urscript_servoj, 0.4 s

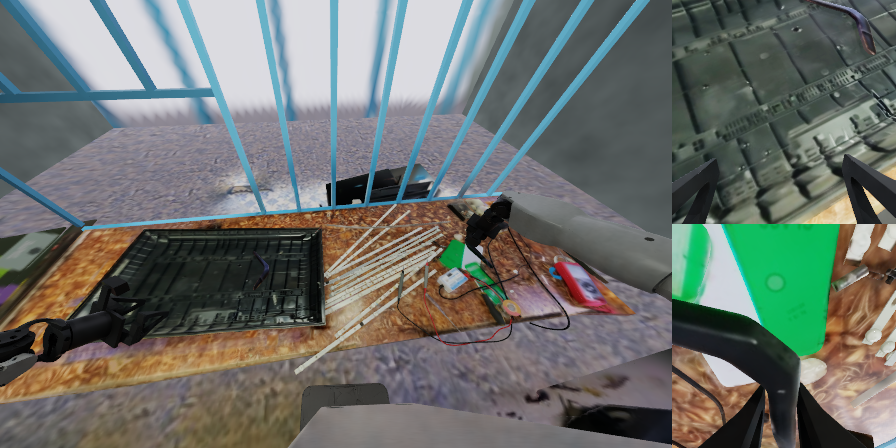R joints -64 -67 82 78 25 26 62, 618 -517 78, 12 -6 -99, 74 67 6, 22. L joints 47 117 -87 -119 74 7 16, 338 545 167, 59 -26 -77, -40 -92 1, 88. Torso joints -67. Base. Head 0 49. Camera 160 61 695, 66 -2 -75, -3 -100 1
servoj([-1.1180, -1.1668, 1.4357, 1.3596, 0.4280, 0.4461, 1.0905]) # right
rq_move(194) # right
servoj([0.8165, 2.0458, -1.5232, -2.0807, 1.2842, 0.1214, 0.2782]) # left
rq_move(7) # left
set_torso([-0.067])
set_base([0.000, 0.000, 0.0000])
set_head([0.0000, 0.8525])

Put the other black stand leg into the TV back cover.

servoj([-1.1224, -1.1668, 1.4337, 1.3614, 0.4291, 0.4437, 1.0905]) # right
rq_move(255) # right
rq_move(3) # left
set_base([0.000, 0.000, -0.0004])
